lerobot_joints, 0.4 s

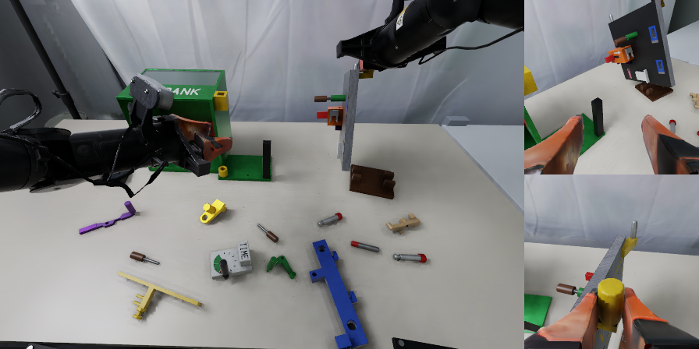R joints 15 91 -83 -18 39 22, 450 -216 322, 79 1 -61, 3 -100 3, 20. L joints -12 82 -37 60 -36 -47, 330 71 239, 63 -72 -29, -75 -66 0, 50. Camera -14 -12 481, 72 0 -70, 0 -100 0
{"right_j1.pos": 14.6, "right_j2.pos": 90.7, "right_j3.pos": -83.3, "right_j4.pos": -18.1, "right_j5.pos": 39.1, "right_j6.pos": 22.0, "right_grip.pos": 20, "left_j1.pos": -11.9, "left_j2.pos": 82.1, "left_j3.pos": -37.3, "left_j4.pos": 59.6, "left_j5.pos": -35.5, "left_j6.pos": -47.3, "left_grip.pos": 50}

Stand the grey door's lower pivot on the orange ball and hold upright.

{"right_j1.pos": 21.9, "right_j2.pos": 90.9, "right_j3.pos": -83.7, "right_j4.pos": -25.3, "right_j5.pos": 42.7, "right_j6.pos": 32.0, "right_grip.pos": 0, "left_j1.pos": -11.9, "left_j2.pos": 82.1, "left_j3.pos": -37.3, "left_j4.pos": 59.6, "left_j5.pos": -35.5, "left_j6.pos": -47.3, "left_grip.pos": 50}
